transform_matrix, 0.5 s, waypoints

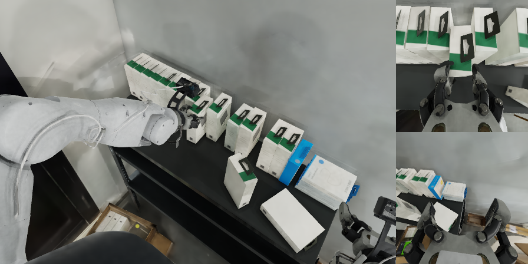R 557 -238 248, 95 14 -29, 15 -99 -1, 120. L 649 307 136, 80 0 -60, 1 -100 1, 37. Camera 163 -51 812, 51 36 -78, 58 -82 0
right matrix: 0.291 0.147 0.945 0.557 0.034 -0.989 0.143 -0.238 0.956 -0.009 -0.293 0.248; gripper: 0.120
left matrix: 0.603 0.010 0.798 0.649 0.013 -1.000 0.002 0.307 0.798 0.009 -0.603 0.136; gripper: 0.037

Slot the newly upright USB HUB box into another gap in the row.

left matrix: 0.581 0.007 0.814 0.663 0.014 -1.000 -0.002 0.305 0.814 0.013 -0.581 0.131; gripper: 0.024
